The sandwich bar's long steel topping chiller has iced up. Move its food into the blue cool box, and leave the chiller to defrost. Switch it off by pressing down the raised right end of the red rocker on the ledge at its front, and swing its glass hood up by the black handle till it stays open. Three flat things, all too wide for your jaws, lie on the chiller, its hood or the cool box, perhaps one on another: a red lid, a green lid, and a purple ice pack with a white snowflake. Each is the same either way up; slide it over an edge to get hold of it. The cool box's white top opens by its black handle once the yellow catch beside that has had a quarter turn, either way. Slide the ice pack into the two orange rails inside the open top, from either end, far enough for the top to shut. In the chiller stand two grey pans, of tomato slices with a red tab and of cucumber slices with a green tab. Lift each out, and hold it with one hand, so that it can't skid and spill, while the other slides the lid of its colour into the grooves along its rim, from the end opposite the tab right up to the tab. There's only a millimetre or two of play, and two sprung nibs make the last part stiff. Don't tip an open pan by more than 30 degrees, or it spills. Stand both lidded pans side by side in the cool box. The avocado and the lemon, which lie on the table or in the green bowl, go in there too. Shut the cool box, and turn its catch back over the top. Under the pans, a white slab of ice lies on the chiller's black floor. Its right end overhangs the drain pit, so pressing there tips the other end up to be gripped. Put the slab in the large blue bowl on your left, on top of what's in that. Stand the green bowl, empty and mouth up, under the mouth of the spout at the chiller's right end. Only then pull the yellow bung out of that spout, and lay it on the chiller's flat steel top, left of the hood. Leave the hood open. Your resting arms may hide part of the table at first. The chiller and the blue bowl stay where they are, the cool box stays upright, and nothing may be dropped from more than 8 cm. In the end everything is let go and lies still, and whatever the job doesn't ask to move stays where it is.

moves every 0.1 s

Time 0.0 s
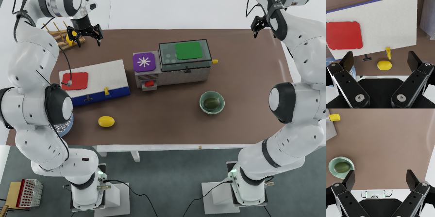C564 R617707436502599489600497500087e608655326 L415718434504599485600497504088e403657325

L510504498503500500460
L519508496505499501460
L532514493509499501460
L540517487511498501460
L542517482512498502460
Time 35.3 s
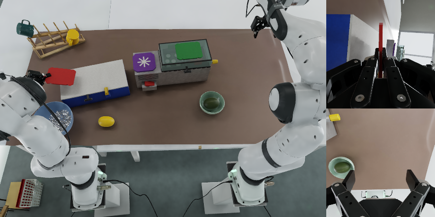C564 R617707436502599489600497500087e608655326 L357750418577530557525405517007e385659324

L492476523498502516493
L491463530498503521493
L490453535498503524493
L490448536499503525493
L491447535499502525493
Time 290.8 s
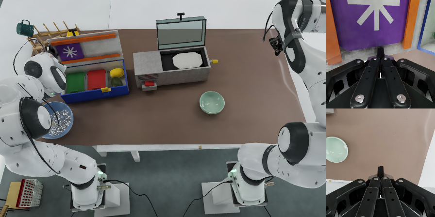C564 R623701408501600500600499510000e606653292 L360746447484565574513576436000e392655308

L491495498
L496496499
L499498500
hold
L502501501
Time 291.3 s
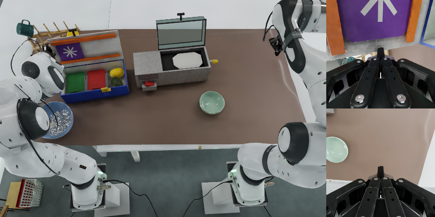C564 R623701408501600500600499510000e606653292 L357745447483564575513577437000e391655307

L502501501
L502501501
L501501500
L501501500
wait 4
L501493493
L501486484
L501476472
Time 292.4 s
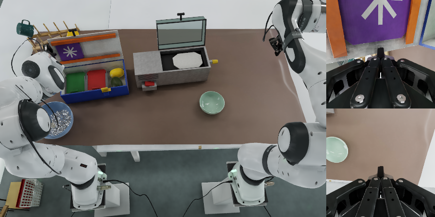C564 R623701408501600500600499510000e606653292 L358744447484564575512576437000e392655306

L499469460
L502463454500497497540
L505460452500494495540
L511465466499488491540
L514473482498483487540
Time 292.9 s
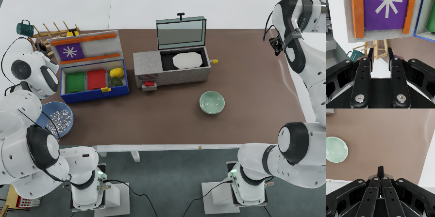C564 R623701408501600500600499510000e606653292 L361729434483566574519575437031e403656286

L516482496498480485540
L514487507497478483533
L512487514497477482521
L510484517497477482509
L510482517497477482500
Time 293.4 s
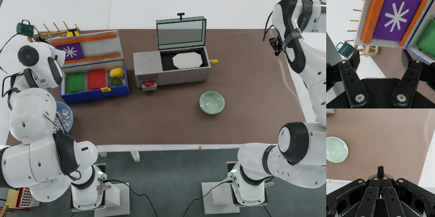C564 R623701408501600500600499510000e606653292 L369722435480572567548566443070e416657284

L510482517497477482500
L510482517497477482500
L510483517497477482500
L510483518497477483500
L510484519497476483500
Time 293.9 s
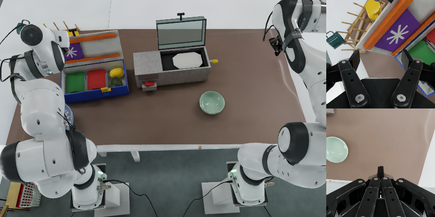C564 R623701408501600500600499510000e606653292 L375715438480578560572553455070e422658288

L510484521497476483500
L509485523497477482500
L508486524497477482500
L508486525497477482500
L508486526497477482500
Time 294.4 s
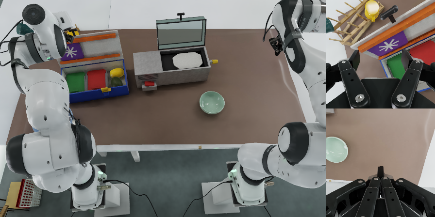C564 R623701408501600500600499510000e606653292 L383707442483584551592533477070e424657293

L508486527497477482500
L508485527496477482500
L508485527496477482500
L507488528497478482500
L506491529497479483500
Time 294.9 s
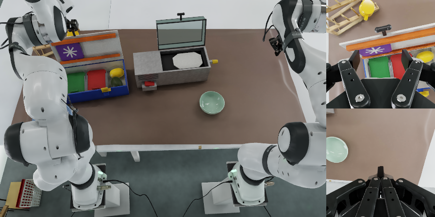C564 R623701408501600500600499510000e606653292 L390701447489589545599512501070e421656301

L501504529497483486500
L497513528498487490500
L493518526498490493500
L492519523499492495500
L491513520500494496500
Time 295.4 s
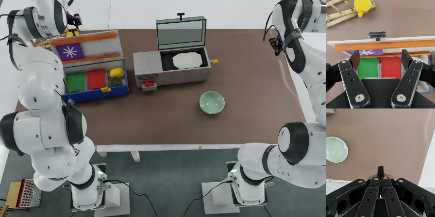C564 R623701408501600500600499510000e606653292 L392704452493591541599502512070e416655307

L491510518501495497500
L490509517501496498500
L490509517501496499500
L490511517501496499500
L490512518501496499500
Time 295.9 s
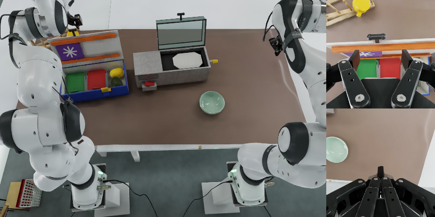C564 R623701408501600500600499510000e606653292 L392707454493591540599502513070e415655309

L490512517501496499500
L490510516501496499500
L490508514501496499500
L490506513502496499500
L490505512502496499500
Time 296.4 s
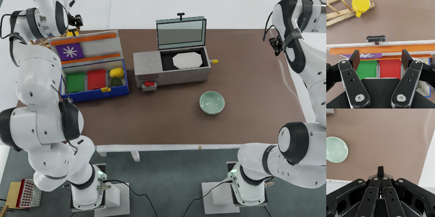C564 R623701408501600500600499510000e606653292 L392708455493591540599502513070e414655310

L491504512502496499500
L492505510501497499500
L495504508
L498502505
L500498503
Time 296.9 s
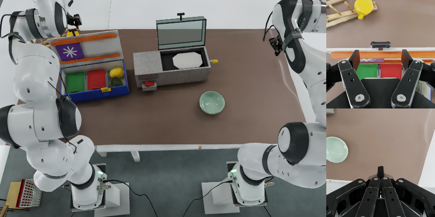C564 R623701408501600500600499510000e606653292 L390710458493591541599500516070e412655312

L501497501
L501497499
L501498498
L500500497
L500500497
L500501497
L500501497
L500501497
L500501497
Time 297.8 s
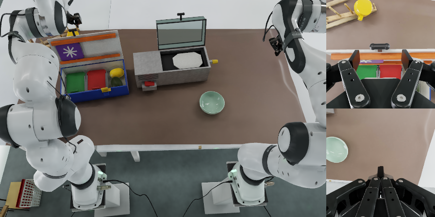C564 R623701408501600500600499510000e606653292 L390709459493591542599500516070e411655312

L499508501
L498516505
L498524508
L498531512
L498532515
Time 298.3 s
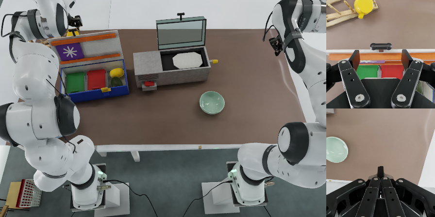C564 R623701408501600500600499510000e606653292 L389713459492591540599502516070e411655313

L498531516
L499522513
L500513509
L501506506
L501503504
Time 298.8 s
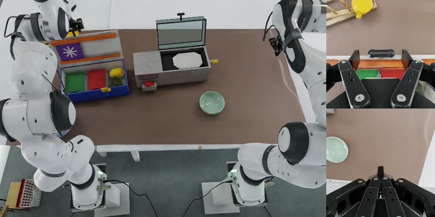C564 R623701408501600500600499510000e606653292 L389720462493592540599501516070e407655317

L501502504
L500502504
L500503503501499500460
L500503502500499500460
L500503501500500500460
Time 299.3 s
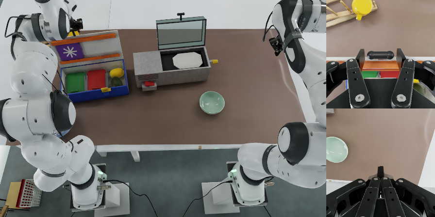C564 R623701408501600500600499510000e606653292 L389720463492591541599501516055e407655317

L500502501500500499460
L500502501500500499460
L500502501500500499460
L500502501500500499460
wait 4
L502499493
L503497485498500499490
L504496475497500499490
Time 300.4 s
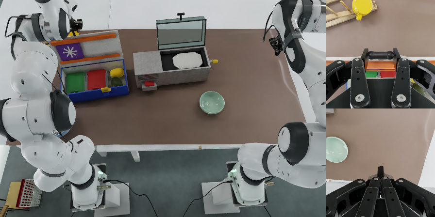C564 R623701408501600500600499510000e606653292 L389720463492591541599501517043e407655317

L506494466496500498490
L508493455494500498490
L509492445493500499490
L510494439492500500490
L511495436492500501490
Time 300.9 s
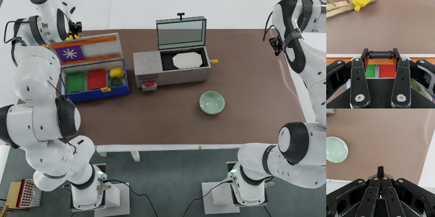C564 R623701408501600500600499510000e606653292 L390719454495593537599499517043e412655311

L511498436492501501490
L511501436492501500490
L511505437492501500490
L510507439492501500490
L510511440493502500490
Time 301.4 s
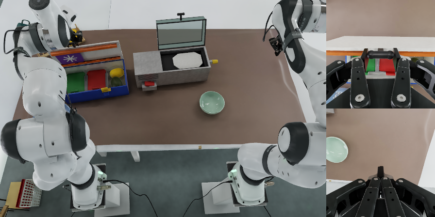C564 R623701408501600500600499510000e606653292 L393720440494595531598500518043e419656301

L510513441493502499490
L510516442493502499490
L510519443493502499490
L510522445493502499490
L509524446493502499490
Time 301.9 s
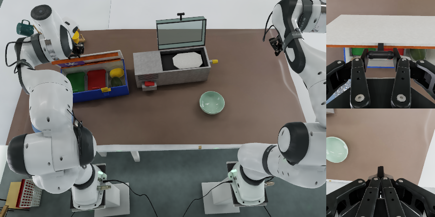C564 R623701408501600500600499510000e606653292 L395724426495597525598501518043e425658292

L509527449493502498490
L509528451493502498490
L508530455494502498490
L508531458494503498490
L507532462495503498490
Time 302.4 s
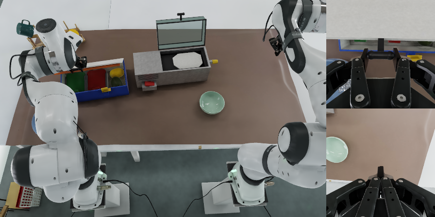C564 R623701408501600500600499510000e606653292 L397734412495598517598501519043e428661284

L507532465496503498490
L506532469496502498490
L506531472497502498490
L505530477498502498490
L504529480499502499490
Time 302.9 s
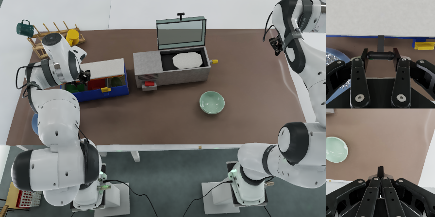C564 R623701408501600500600499510000e606653292 L399750401498600507598501519043e429661281

L504527483499503499490
L503527486499503499490
L503525489498503499490
L503524491497502499490
L502515493498502499490
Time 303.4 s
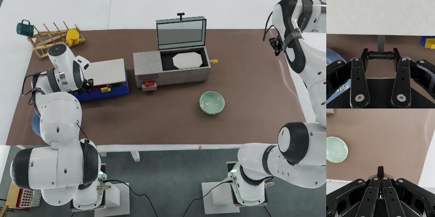C564 R623701408501600500600499510000e606653292 L400761397498600505598501518043e428661282

L502513495498502498490
L502510496
L502510497499502499490
L502507498
L502505498
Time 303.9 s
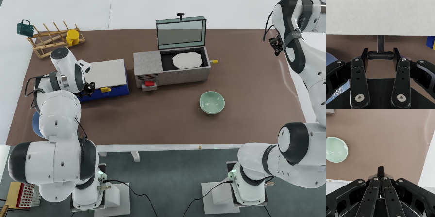C564 R623701408501600500600499510000e606653292 L400768396499600502598501518043e427660285

L502504499499502499490
L501503499
L501504499
L501504499499501499490
L501502499
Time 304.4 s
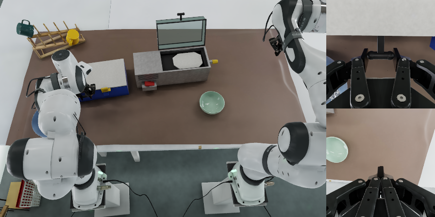C564 R623701408501600500600499510000e606653292 L400771395499600501598500518043e425659287

hold
L501496500
L501495500
L501495500
L501495500
L501495500
L501495500
L501495500
L501495500
L501495500
L501495500
L501495500
L501495500
L501495500500501500524
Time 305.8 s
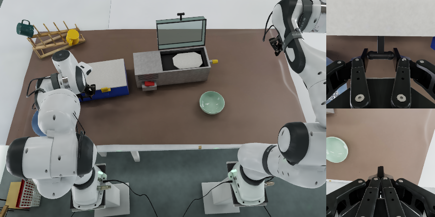C564 R623701408501600500600499510000e606653292 L400772395500600500598500518043e425659288

L501495500500501500523
L501495500500501500523
L501495500500501500518
L501495500500501500506
L502495500
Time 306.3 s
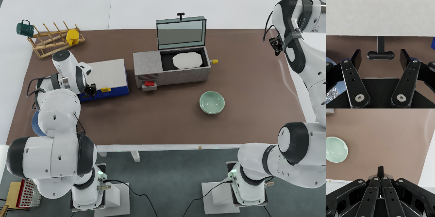C564 R623701408501600500600499510000e606653292 L400772395499600500598501517066e425659288

L502495500
L502495500
L501495499
L501496498
L501497498
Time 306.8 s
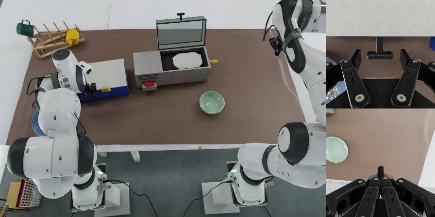C564 R623701408501600500600499510000e606653292 L400771396500600500599500516066e425659288

L500498498
L500488498
L500477499
L501464500500504500470
L502455502500507500470
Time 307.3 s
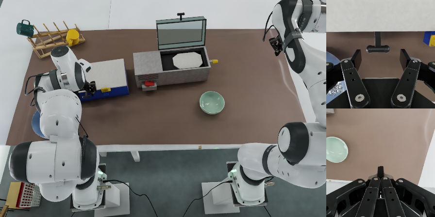C564 R623701408501600500600499510000e606653292 L401764395500600500599500515058e427660285

L505462503500514500470
L508472504500520500485
L510483504500524501500
L510490504499527501500
L510492504499527502500
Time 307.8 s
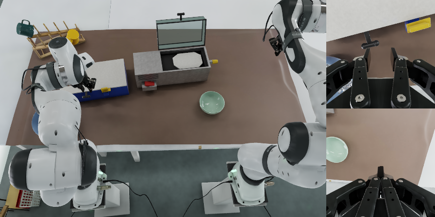C564 R623701408501600500600499510000e606653292 L406754397502600501599499488036e427661280

L509492505499528502500
L509492506499528502500
L509492507498528502500
L509492508498528502500
L509493509498528502500
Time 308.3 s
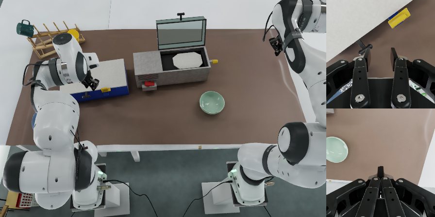C564 R623701408501600500600499510000e606653292 L411749397501600502590500457036e424661278

L509494510498528501500
L509495510497527501500
L508496511497527501500
L509496512497528502500
L509496512497528502500
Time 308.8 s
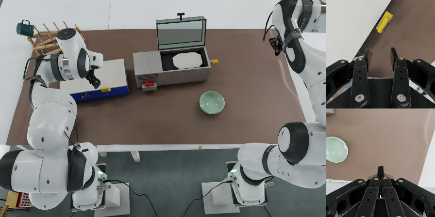C564 R623701408501600500600499510000e606653292 L417745399501600502570501429036e421660278

L509496512497528502500
L509496512497528502500
L509496513498528502500
L508498513498527502500
L508501513498526502500
